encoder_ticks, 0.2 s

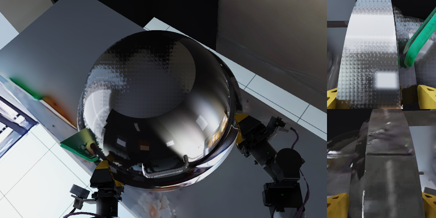R joints 23 146 125 21 -34 90, 607 133 237, 54 84 0, -1 0 -100, 65. L joints 30 72 27 45 3 -90, 346 420 239, 89 46 0, 0 0 100, 68. Camera 276 107 995, 35 29 -89, 41 -90 -13
2312,3707,3473,2283,1664,3075,65,2390,2870,2358,2559,2080,1022,68

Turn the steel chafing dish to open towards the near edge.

2322,3701,3468,2263,1646,3070,24,2383,2874,2373,2535,2092,1024,27
